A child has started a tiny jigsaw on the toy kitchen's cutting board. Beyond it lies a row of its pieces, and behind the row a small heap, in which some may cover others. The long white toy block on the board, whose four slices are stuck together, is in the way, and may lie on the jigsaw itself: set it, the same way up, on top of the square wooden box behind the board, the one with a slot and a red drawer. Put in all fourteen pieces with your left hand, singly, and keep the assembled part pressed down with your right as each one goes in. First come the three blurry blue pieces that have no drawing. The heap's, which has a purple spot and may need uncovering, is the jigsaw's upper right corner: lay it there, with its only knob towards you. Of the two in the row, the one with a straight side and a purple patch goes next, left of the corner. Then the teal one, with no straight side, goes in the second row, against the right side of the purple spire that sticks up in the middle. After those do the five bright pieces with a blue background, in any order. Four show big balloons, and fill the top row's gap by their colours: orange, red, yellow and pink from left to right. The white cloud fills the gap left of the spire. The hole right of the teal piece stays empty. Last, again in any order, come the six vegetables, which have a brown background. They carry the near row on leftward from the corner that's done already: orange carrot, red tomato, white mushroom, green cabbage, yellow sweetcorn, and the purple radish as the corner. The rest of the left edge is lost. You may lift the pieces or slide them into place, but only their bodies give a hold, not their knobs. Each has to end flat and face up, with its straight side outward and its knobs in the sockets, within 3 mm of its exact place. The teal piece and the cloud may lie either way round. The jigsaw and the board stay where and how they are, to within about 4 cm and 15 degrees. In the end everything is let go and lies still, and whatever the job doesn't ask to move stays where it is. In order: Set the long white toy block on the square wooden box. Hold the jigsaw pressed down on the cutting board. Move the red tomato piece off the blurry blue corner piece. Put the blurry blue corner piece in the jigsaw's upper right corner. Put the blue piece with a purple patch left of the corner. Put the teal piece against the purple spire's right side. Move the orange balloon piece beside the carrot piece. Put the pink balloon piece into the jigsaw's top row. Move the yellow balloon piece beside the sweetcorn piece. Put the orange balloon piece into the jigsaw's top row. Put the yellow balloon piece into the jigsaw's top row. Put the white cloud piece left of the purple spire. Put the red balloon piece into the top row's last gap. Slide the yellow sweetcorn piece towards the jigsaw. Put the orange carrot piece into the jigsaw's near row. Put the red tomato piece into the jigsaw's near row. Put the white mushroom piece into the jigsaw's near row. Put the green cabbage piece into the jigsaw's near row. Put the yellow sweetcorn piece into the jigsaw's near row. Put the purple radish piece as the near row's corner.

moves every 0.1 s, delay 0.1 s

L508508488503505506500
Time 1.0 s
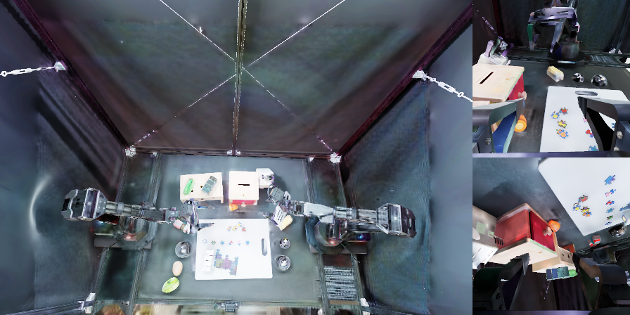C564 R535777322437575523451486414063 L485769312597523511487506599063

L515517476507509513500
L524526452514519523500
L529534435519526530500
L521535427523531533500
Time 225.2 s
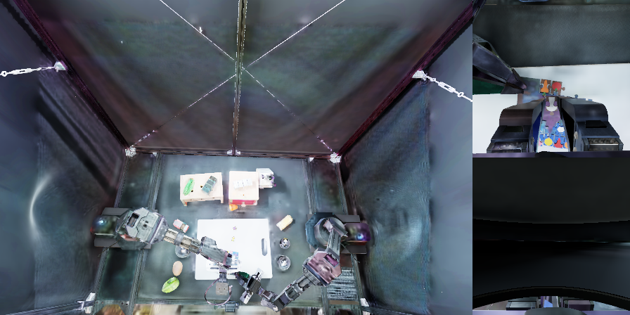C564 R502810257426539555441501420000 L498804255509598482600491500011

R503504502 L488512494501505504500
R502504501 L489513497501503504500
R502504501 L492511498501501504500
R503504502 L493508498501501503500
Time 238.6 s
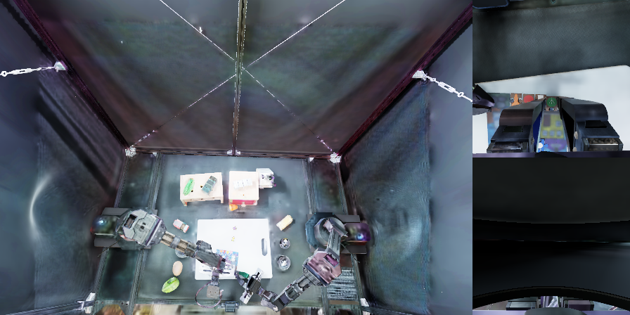C564 R502810257426539555441501420000 L490809254504598483600495494011

R502504501
R503504502
R502504501
R502504501
R502504501 L500501501500500501511
R503504502 L499501501500500501511
R503504502 L500501500500500501507
R502504501
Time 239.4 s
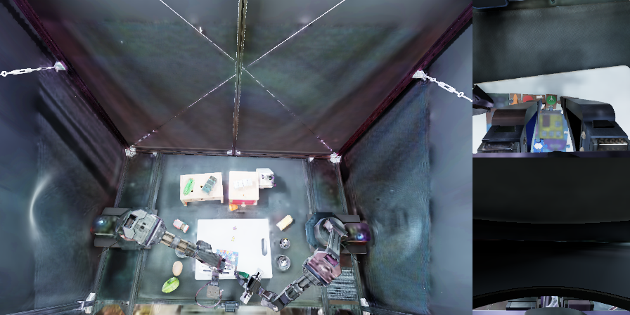C564 R502810257426539555441501420000 L489809254503598483600496494021

R502504501
R503504502
R503504502 L502498499
R502504501 L502498499
R502504501 L503495499
R503504502 L503492499500500498500
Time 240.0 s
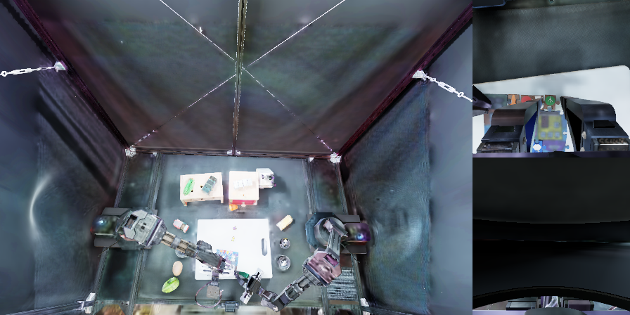C564 R502810257426539555441501420000 L489810253502598483600497494021

R503504502 L506488503499501497500
R502504501 L509484506499501495500
R502504501 L520482524499503495500
R503504502 L529484542499504495500
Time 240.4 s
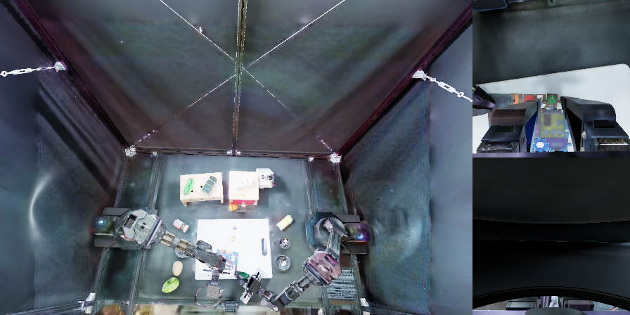C564 R502810257426539555441501420000 L490808254503598482599495491021

R503504502 L539488563500505496500
R502504501 L543491574501505496500
R502504501 L537498570501505498500
R503504502 L531501563501505500500
